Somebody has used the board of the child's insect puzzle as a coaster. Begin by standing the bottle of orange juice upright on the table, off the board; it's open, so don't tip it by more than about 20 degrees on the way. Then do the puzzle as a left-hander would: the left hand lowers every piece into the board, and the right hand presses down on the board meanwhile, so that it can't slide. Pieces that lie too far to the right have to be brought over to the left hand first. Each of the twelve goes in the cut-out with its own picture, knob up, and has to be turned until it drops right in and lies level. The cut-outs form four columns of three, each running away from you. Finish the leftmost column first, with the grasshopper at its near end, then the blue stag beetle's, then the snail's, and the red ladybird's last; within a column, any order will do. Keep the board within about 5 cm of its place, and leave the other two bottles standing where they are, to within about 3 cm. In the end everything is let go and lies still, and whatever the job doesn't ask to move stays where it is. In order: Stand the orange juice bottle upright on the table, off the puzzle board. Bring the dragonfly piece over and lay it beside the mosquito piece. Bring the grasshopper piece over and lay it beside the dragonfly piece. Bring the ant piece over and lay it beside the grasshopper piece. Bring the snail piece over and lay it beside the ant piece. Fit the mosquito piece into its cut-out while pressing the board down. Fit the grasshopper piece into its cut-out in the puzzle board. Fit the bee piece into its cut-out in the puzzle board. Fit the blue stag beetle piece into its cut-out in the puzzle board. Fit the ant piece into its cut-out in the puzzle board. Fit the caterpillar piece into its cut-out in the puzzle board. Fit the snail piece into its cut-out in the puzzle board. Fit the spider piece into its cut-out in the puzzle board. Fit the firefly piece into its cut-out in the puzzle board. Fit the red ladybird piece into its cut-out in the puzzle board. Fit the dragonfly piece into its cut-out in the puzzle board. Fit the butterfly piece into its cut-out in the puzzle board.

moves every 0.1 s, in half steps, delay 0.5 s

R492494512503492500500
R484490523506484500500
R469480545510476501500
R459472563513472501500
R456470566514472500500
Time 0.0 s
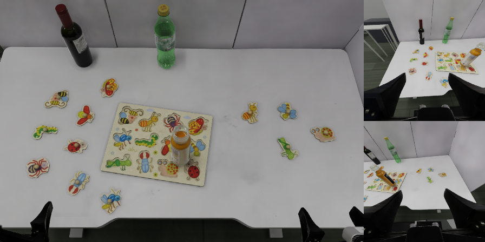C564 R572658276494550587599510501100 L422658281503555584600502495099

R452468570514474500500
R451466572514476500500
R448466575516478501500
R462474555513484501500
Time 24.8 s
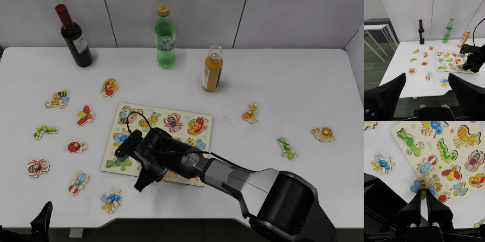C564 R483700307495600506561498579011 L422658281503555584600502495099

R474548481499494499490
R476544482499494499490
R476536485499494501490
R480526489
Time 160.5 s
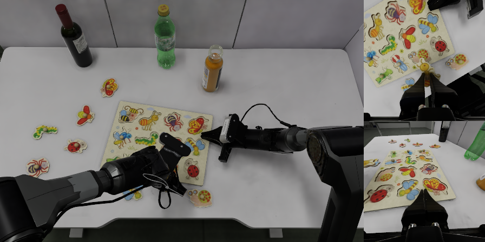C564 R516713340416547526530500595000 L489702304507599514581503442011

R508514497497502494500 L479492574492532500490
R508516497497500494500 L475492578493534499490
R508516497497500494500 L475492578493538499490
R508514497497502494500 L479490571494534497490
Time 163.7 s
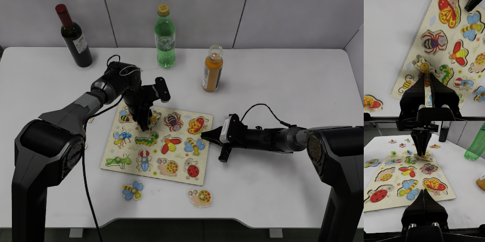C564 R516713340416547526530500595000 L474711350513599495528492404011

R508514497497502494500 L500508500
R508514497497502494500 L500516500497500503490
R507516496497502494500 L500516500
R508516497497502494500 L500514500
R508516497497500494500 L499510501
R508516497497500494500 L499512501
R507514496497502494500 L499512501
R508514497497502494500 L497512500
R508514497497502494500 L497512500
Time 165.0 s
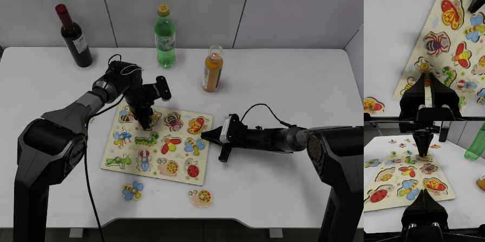C564 R516713340416547526530500595000 L475712352513599496528492404011

R508514497497502494500 L500504503
R508514497497502494500 L500504503504500498490
R508514497497502494500 L500504506508500497490
R507516496497500494500 L500508503511500494490
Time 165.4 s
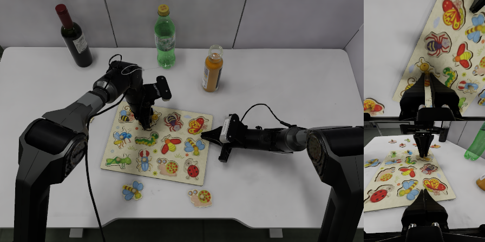C564 R516713340416547526530500595000 L475712352513599496528492404011

R508516497497502494500 L500510503513500493490
R508516497497502494500 L501510501515500493490
R508514497497500494500 L500512500515500493490
R507514496497500494500 L499510501511500494490
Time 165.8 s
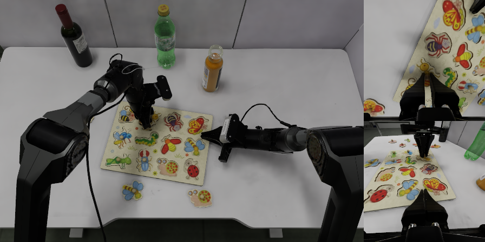C564 R516713340416547526530500595000 L475712352513599496528492404011

R507516496497502494500 L500508503506500497490
R508514497497502494500 L501506501
R508514497497502494500 L501506501
R508514497497500494500 L499506501
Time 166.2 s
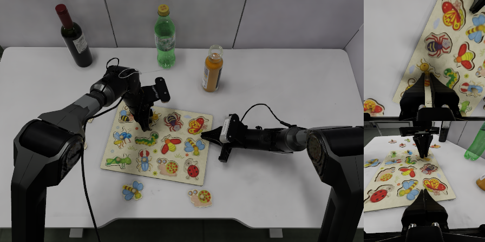C564 R516713340416547526530500595000 L475713352517599502528497404011

R508514497497500494500 L499506501
R508514497497502494500 L499506501
R507514496497502494500 L500504500
R507514496497502494500 L500504500
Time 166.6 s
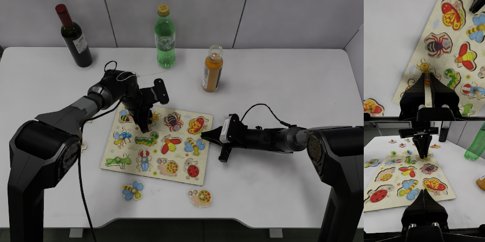C564 R516713340416547526530500595000 L475713352518598505528499404011

R507516496497500494500 L500504500
R507516496497500494500 L499504499
R507514496497500494500
R507514496497502494500
R507514496497502494500
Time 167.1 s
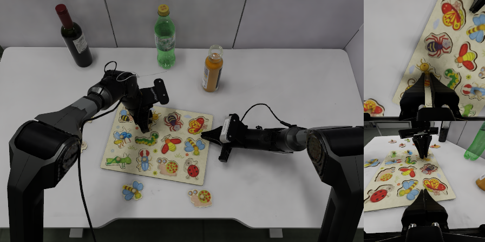C564 R516713340416547526530500595000 L476713353519598505527500404011

R507514496497502494500
R507516496497500494500 L500502500500500500517
R507516496497500494500 L500502500500500500517
R507514496497500494500 L500494500500500500513
R507514496497502494500 L498484493
R507514496497502494500 L497456492
R507514496497502494500 L497428492
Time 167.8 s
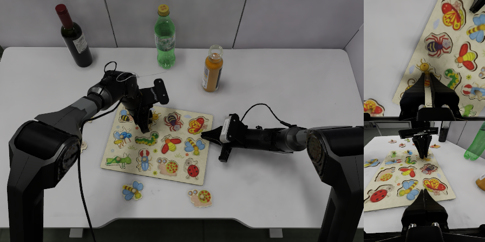C564 R516713340416547526530500595000 L476714353519598506527500404012

R507514496497500494500 L469424492500506506500
R507516496497500494500 L442428494506512508500
R507516496497500494500 L431446495506514508500
R507514496497502494500 L418466491506518511500
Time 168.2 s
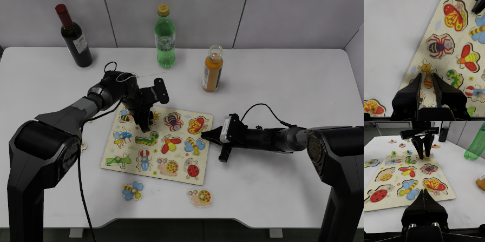C564 R516713340416547526530500595000 L476714354519598507528502404026

R507514496497502494500 L413476489505518513500
R507514496497502494500 L409482488505520513500
R507516496497500494500 L408482490505520513500
R507516496497500494500 L406482491505520513500
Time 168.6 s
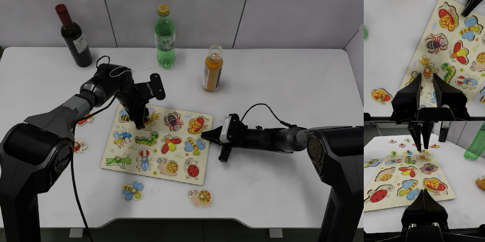C564 R516713340416547526530500595000 L472706353517598507526502403026

R507514496497500494500 L408482492505520513500
R507514496497502494500 L406482494505520513500
R507514496497502494500 L408482495505518513500
R507514496497502494500 L409482494505518513500
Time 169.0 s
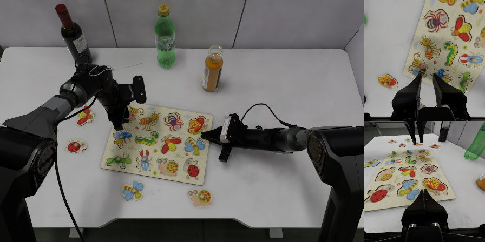C564 R516713340416547526530500595000 L458704351512599506517504402026

R507516496497500494500 L408482492502516513500
R507516496497500494500 L408482492502516513500
R507514496497500494500 L408482492499516513500
R507514496497502494500 L408482490497518511500
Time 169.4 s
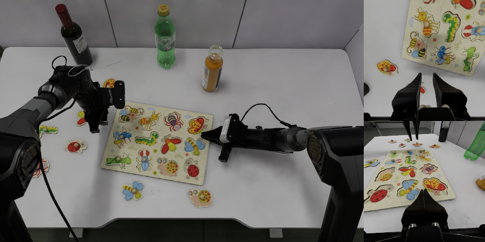C564 R516713340416547526530500595000 L443704349507600506508506400026

R507514496497502494500 L406482488497518511500
R507514496497502494500 L406482488496516513500
R507514496497500494500 L412488485495514511500
R507516496497500494500 L423490485493514510500
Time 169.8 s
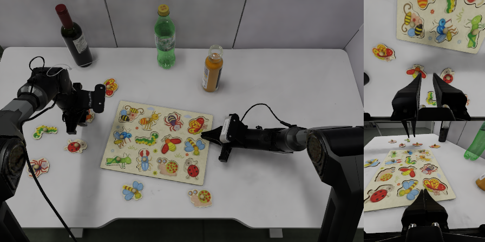C564 R516713340416547526530500595000 L428704348502600507500507400026

R507516496497500494500 L436492489493512507500
R507514496497502494500 L449494490492510506500
R507514496497502494500 L459496491493508504500
R507514496497502494500 L469496492494508503500
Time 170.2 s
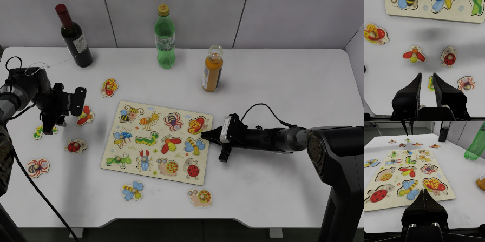C564 R516713340416547526530500595000 L413704348497600506492506400026

R507516496497500494500 L477498495496506504500
R507516496497500494500 L482502496497504503500
R507514496497500494500 L486504498
R507514496497502494500 L486506498497504503500
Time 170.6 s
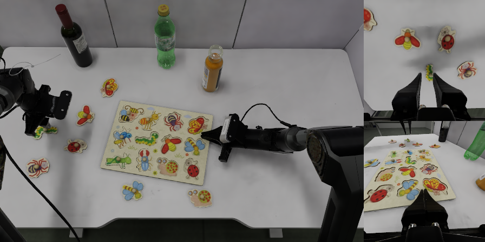C564 R516713340416547526530500595000 L403705346494600505487504401026

R507514496497502494500 L486506498
R507514496497502494500 L486508495
R507516496497500494500 L489502497
R507516496497500494500 L493498496
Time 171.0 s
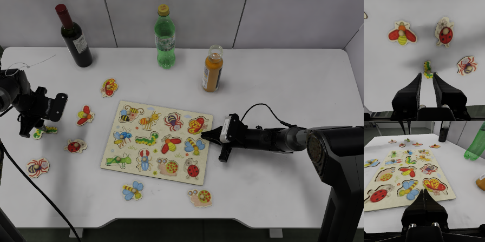C564 R516713340416547526530500595000 L400706345493600503485502401026

R507514496497500494500 L496496496
R507514496497502494500 L496494496
R507514496497502494500 L496494496
R507516496497502494500 L496494496
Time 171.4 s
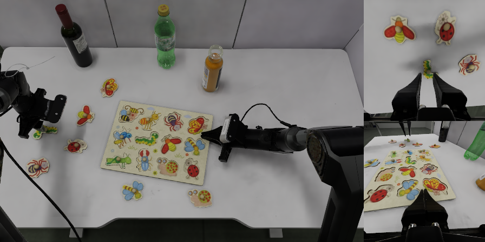C564 R516713340416547526530500595000 L399708346492600502484501401026

R507516496497500494500 L496494496
R507516496497500494500 L497494497
R507514496497500494500 L499494499
R507514496497502494500 L499496499
R507514496497502494500 L500496500
R507516496497502494500 L500496500
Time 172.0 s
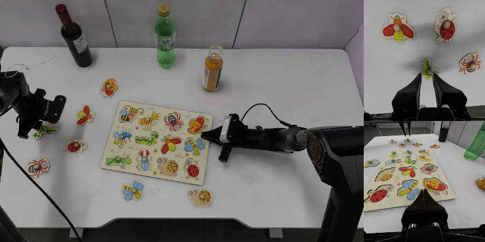C564 R516713340416547526530500595000 L398708346492600503484501401026

R507516496497500494500 L500496503
R507514496497500494500 L500496503
R507514496497500494500 L500496503
R507516496497502494500
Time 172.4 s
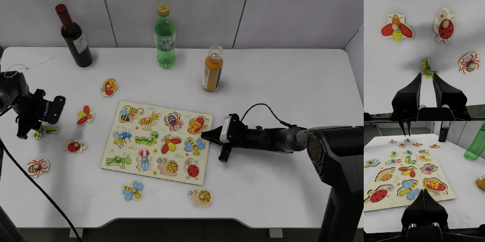C564 R516713340416547526530500595000 L398708345492600502483500401026

R507514496497502494500
R507514496497502494500 L500514497
R507516496497500494500 L501528493
R507516496497500494500 L501538493
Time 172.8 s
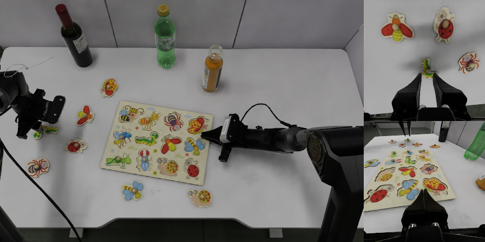C564 R516713340416547526530500595000 L398708345492600502483500401026

R507514496497500494500 L501544496
R507514496497502494500 L501540499
R507514496497502494500 L500534497
R507514496497502494500 L501524496
R507516496497500494500 L501518496
R507516496497500494500 L501516496
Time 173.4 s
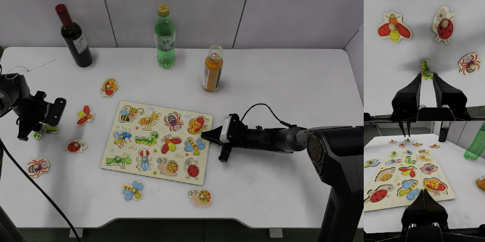C564 R516713340416547526530500595000 L398710344492600502483501401026

R507514496497500494500 L503518494
R507514496497502494500 L503516494499498499493
R507514496497502494500 L501514496499498499493
R507514496497502494500 L500508497499498499476
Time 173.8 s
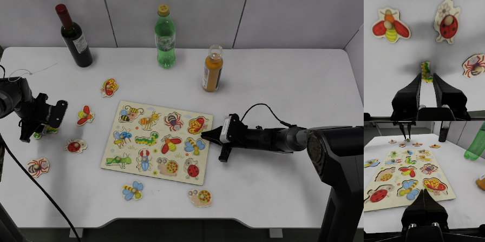C564 R516713340416547526530500595000 L398713345492600503483501402026

R507516496497500494500 L501504499500498500480
R507516496497500494500 L501486499500498500488
R507514496497500494500 L500470497499500499490
R507514496497502494500 L500448497499500499490
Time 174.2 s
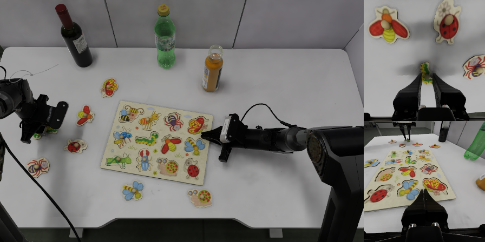C564 R516713340416547526530500595000 L398714344492600502483501402022

R507514496497502494500 L500428500500500500490
R507516496497502494500 L499420504
R507516496497500494500 L502424504
R507516496497500494500 L501446501506456500490
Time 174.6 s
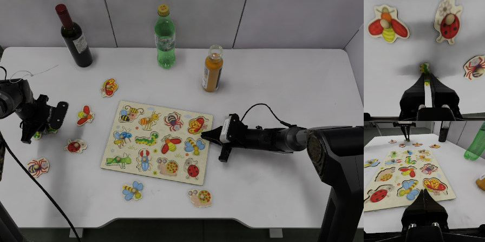C564 R516713340416547526530500595000 L398714344492600502483501401011

R507514496497500494500 L501464501508410497490
R507514496497502494500 L502476504513374495490
R507514496497502494500 L502480504514362497490
R507514496497502494500 L502480507514358497490
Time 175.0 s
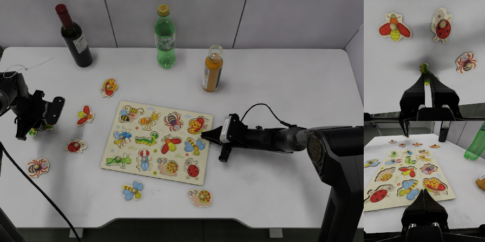C564 R516713340416547526530500595000 L397707344491600501484499401011

R507516496497500494500 L502480504514356497490
R507516496497500494500 L502480504515358495490
R507514496497500494500 L502482507515358495490
R507514496497502494500 L503482506514358497490
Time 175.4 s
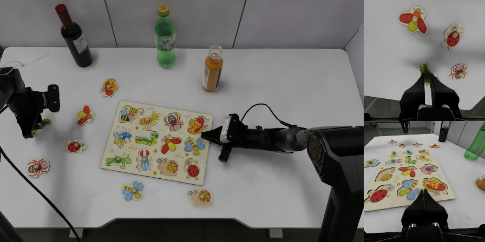C564 R516713340416547526530500595000 L398704344491600500530502405011

R507514496497502494500 L503482506514358497490
R507514496497502494500 L520482502511394497490
R507516496497500494500 L535484501508432497490
R507516496497500494500 L564484497504458496490
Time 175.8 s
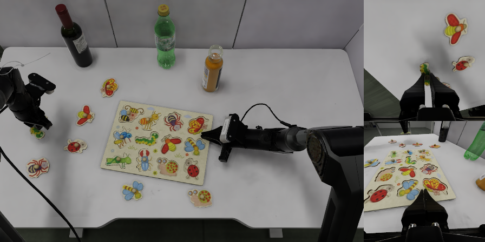C564 R516713340416547526530500595000 L398703344492600499589507456011

R507514496497500494500 L583484494503464494490
R507514496497502494500 L576484495503470494490
R507514496497502494500 L579484492503468494490
R507514496497502494500 L585486489501466493490
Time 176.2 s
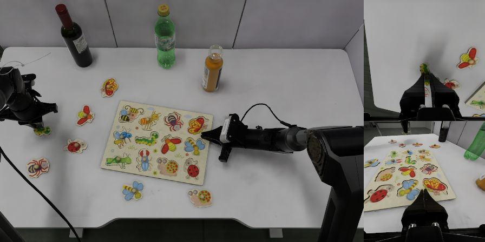C564 R516713340416547526530500595000 L398703344493600498596507526011

R507516496497500494500 L580486491501468493490
R507516496497500494500 L585486489501466493490
R507514496497500494500 L587484489500464494490
R507514496497502494500 L580484491500468494490
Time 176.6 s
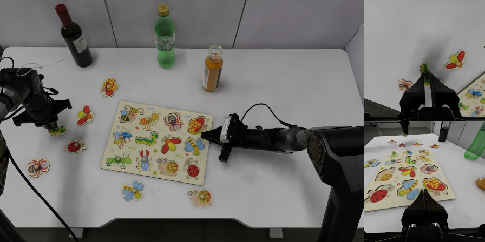C564 R516713340416547526530500595000 L409703344494600498590506544011

R507514496497502494500 L583484488500468494490
R507514496497502494500 L587484489498466496490
R507516496497500494500 L582484492498468496490
R507516496497500494500 L585484492498466496490
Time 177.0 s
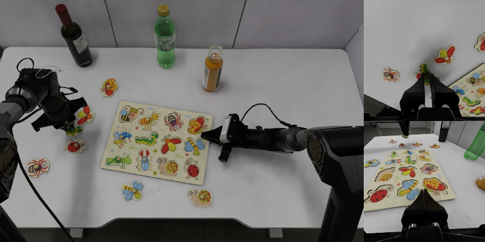C564 R516713340416547526530500595000 L421703342496600497581505559011

R507514496497500494500 L588488492497464494490
R507514496497502494500 L580490491496468496490
R507514496497502494500 L585490489494466497490
R507514496497502494500 L587490489494464497490
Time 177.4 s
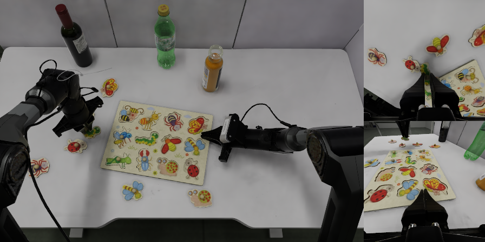C564 R516713340416547526530500595000 L434703340498600495569505573011

R507516496497500494500 L579490490496468499490
R507516496497500494500 L582492489494468500490
R507514496497500494500 L582494489494466500490
R507514496497502494500 L575494488494470500490
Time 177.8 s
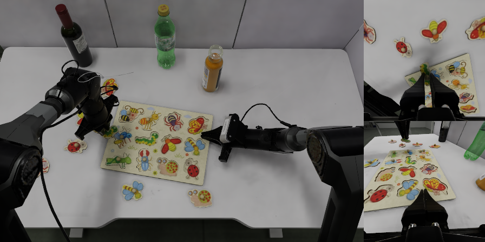C564 R516713340416547526530500595000 L446702339500600494554505584011

R507514496497502494500 L563506489494474500490
R507514496497502494500 L549514492496480499490
R507516496497500494500 L539520493496484499490
R507516496497500494500 L535518495496488499490
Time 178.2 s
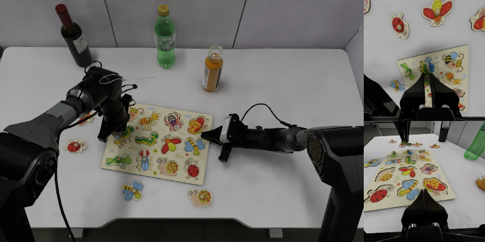C564 R516713340416547526530500595000 L458702338500600492538508592011

R507514496497500494500 L528508499500492497490
R507514496497502494500 L524504504
R507514496497502494500 L521504504
R507514496497502494500 L521508504
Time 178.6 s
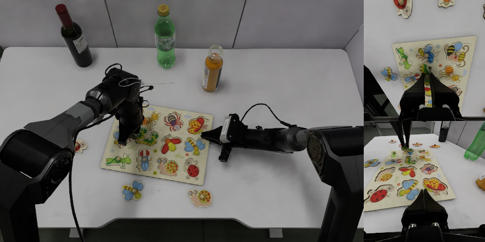C564 R516713340416547526530500595000 L467704337500599489524511596011

R507516496497500494500 L520506502
R507516496497500494500 L520506502
R507514496497500494500 L520506502
R507514496497502494500 L520506502
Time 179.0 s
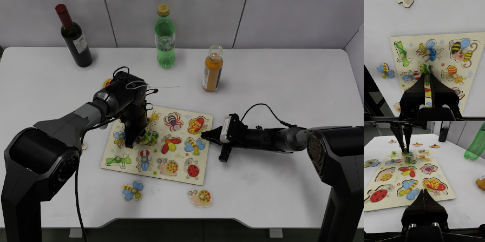C564 R516713340416547526530500595000 L469708336499599488520512597011

R507514496497502494500 L517500502
R507514496497502494500 L514496502
R507516496497500494500 L514492502
R507516496497500494500 L514492502
